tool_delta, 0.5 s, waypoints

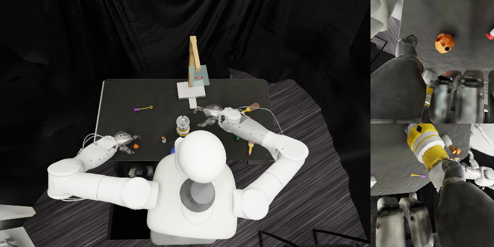R 88 1102 436, -54 83 -12, 26 3 -97, 74, tips -52 -59 203, -48 -145 202, -17 -80 100, 3 -81 93, 21 -87 83. L -307 1225 307, 24 97 -10, 37 0 93, 86, tips -48 56 200, -48 158 199, -13 80 100, 8 81 93, 26 87 83. Camera 1275, 1 94 35, 100 -1 0

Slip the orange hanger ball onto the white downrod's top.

R500500500500500500503t500500500i500500500 L507501530501500500460t509520500i510476502
